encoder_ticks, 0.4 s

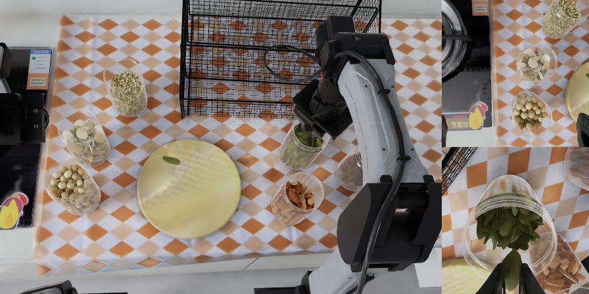R joints 0 102 93 -83 0 48, 321 -234 157, -3 -1 -100, -74 -67 3, 14. L joints 12 77 97 -84 7 11, 275 270 299, 44 -2 -90, -1 -100 2, 97. Camera -2 6 878, 37 -8 -93, -3 -100 7
2045,3211,3111,1105,2053,2591,14,2184,2929,3156,1090,2122,2167,97

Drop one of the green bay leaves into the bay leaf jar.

2040,3196,3110,1131,2047,2547,8,2184,2929,3156,1090,2122,2167,98
